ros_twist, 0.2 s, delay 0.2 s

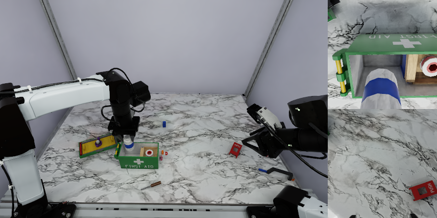R 161 -283 237, 57 44 -69, 61 -79 -1, 44. L 220 134 157, 0 -1 -100, -1 -100 1, 36. Camera -175 -1 643, 76 0 -65, 1 -100 1

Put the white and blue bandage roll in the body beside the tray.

right_twist: {linear: {x: 0.000, y: 0.000, z: 0.000}, angular: {x: 0.00, y: 0.00, z: 0.00}}
right_gripper: {position: 0.044}
left_twist: {linear: {x: -0.004, y: -0.001, z: -0.080}, angular: {x: 0.00, y: 0.00, z: 0.00}}
left_gripper: {position: 0.000}
